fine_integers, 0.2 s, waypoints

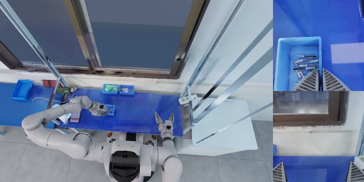R 349 -255 196, 92 1 -39, 0 -100 -2, 119. L 366 229 66, 7 -32 -94, -99 5 -9, 4. Camera -99 -42 1415, 46 1 -89, 5 -100 1
34910,-25550,19627,-26053,119,-17246,11911,36621,22931,6645,20114,-21464,4293,414

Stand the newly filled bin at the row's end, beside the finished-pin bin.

34910,-25550,19627,-26053,119,-17246,11911,37456,18375,7316,20128,-21387,3995,0
